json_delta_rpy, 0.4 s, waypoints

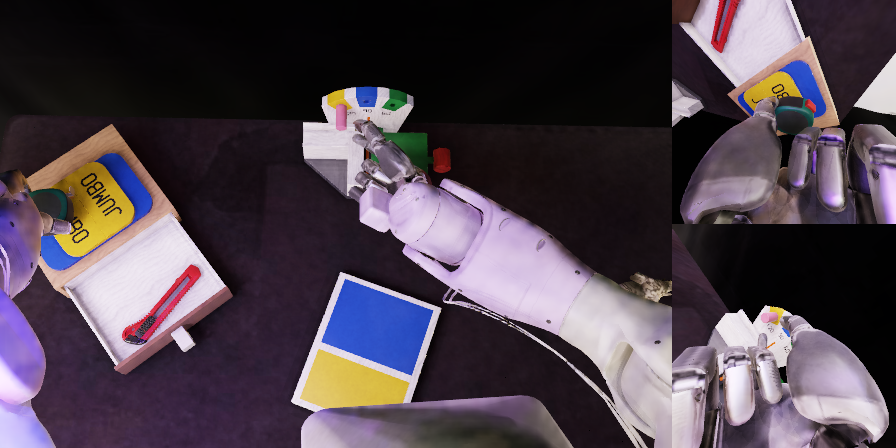R 627 22 129, 72 69 0, 0 0 100, 33, tips -57 -73 198, -51 -112 197, -28 -77 100, -9 -79 93, 10 -87 83. L 510 469 119, -7 -8 -99, 62 77 -11, 68, tips -59 58 199, -59 140 200, -23 75 103, -3 77 97, 16 85 87. Camera 172 64 1050, 33 -1 -95, -2 -100 0

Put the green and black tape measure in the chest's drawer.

{"right": {"position": {"x": -0.2, "y": 0.3, "z": -0.4}, "rotation": {"roll": 0.2, "pitch": -0.4, "yaw": -0.1}, "grip": 0.38, "thumb": {"thumb_x": 0.1, "thumb_y": -0.3, "thumb_z": -0.1}, "index": {"index_x": 0.1, "index_y": 0.3, "index_z": -0.1}}, "left": {"position": {"x": -51.7, "y": -78.9, "z": 0.0}, "rotation": {"roll": 0.0, "pitch": -0.1, "yaw": 34.1}, "grip": 0.44, "index": {"index_x": 0.0, "index_y": -0.1, "index_z": 0.0}}}
